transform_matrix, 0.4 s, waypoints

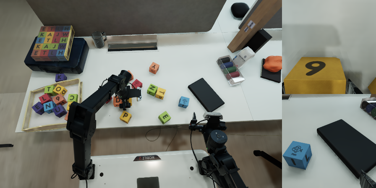R 241 -296 132, 93 -8 -36, -9 -100 0, 88. L 375 101 33, 0 -17 -99, -100 -1 0, 64. Camera 32 31 886, 41 -1 -91, -4 -100 0
right matrix: 0.362 -0.088 0.928 0.241 -0.029 -0.996 -0.083 -0.296 0.932 0.003 -0.363 0.132; gripper: 0.088
left matrix: 0.011 -1.000 0.002 0.375 -0.986 -0.011 -0.167 0.101 0.167 0.000 -0.986 0.033; gripper: 0.064

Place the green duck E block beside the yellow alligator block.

right matrix: 0.750 0.152 0.644 0.249 0.221 -0.975 -0.028 -0.209 0.623 0.163 -0.765 0.134; gripper: 0.076
left matrix: 0.008 -1.000 0.000 0.373 -0.986 -0.008 -0.166 0.103 0.166 0.002 -0.986 0.060; gripper: 0.066
